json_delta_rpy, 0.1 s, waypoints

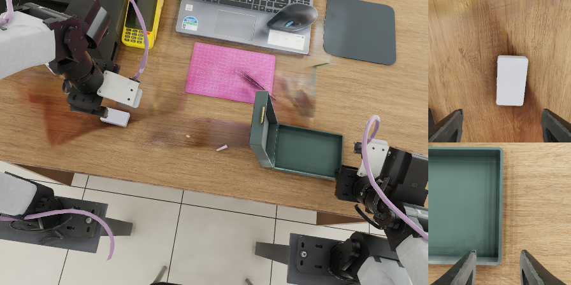R 184 -312 45, 48 2 -87, 0 -100 -2, 35. L 255 245 74, 1 -10 -99, -100 5 -1, 62. Camera 3 11 705, 30 -2 -95, 15 -99 7

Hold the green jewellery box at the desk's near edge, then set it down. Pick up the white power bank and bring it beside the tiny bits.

{"right": {"position": {"x": 18.0, "y": -4.2, "z": 11.6}, "rotation": {"roll": -1.1, "pitch": -6.0, "yaw": -0.4}, "grip": 0.38}, "left": {"position": {"x": -6.2, "y": -0.5, "z": -2.9}, "rotation": {"roll": 0.3, "pitch": 1.6, "yaw": -1.0}}}
